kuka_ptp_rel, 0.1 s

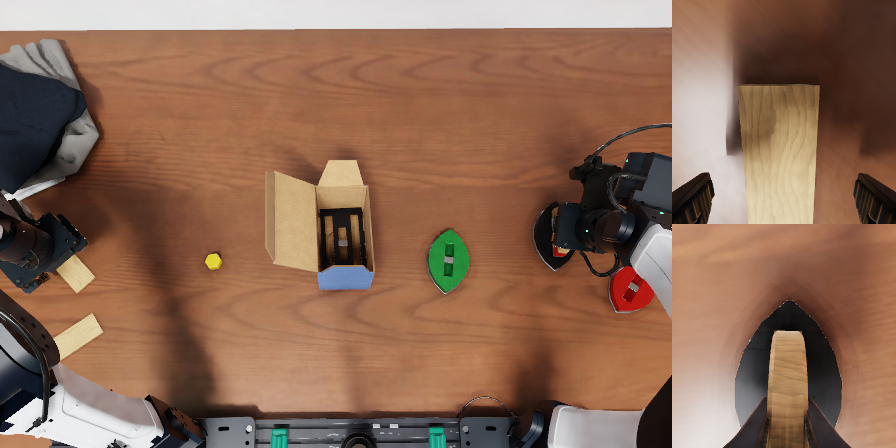R joints -18 90 48 -25 -5 -11, 325 -346 62, 40 -5 -91, -12 -99 0, 16. L joints 38 110 68 -42 -1 -7, 277 481 29, 8 9 -99, 72 -69 0, 66. Camera 61 32 795, 34 0 -94, 0 -100 0

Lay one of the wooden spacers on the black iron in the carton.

R: GRIP(0.0)
L: PTP_REL {A1 0.00, A2 -0.08, A3 -0.06, A4 0.10, A5 -0.15, A6 0.01}
L: GRIP(65.5)
